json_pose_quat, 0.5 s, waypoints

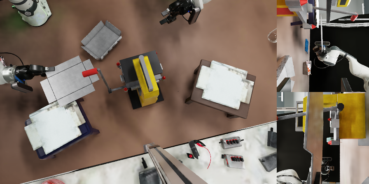R 475 -398 202, 11 99 3, 0 4 -100, 3. L 331 214 211, 32 -95 0, -1 0 100, 70. Camera 872 -43 1078, -20 5 -98, 23 97 0
{"right": {"position": [0.475, -0.398, 0.202], "rotation": [0.718, -0.694, 0.041, -0.038], "gripper": 0.003}, "left": {"position": [0.331, 0.214, 0.211], "rotation": [0.698, 0.698, 0.111, 0.115], "gripper": 0.070}}

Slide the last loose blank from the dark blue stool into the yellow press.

{"right": {"position": [0.353, -0.288, 0.222], "rotation": [0.714, -0.698, 0.026, -0.045], "gripper": 0.000}}
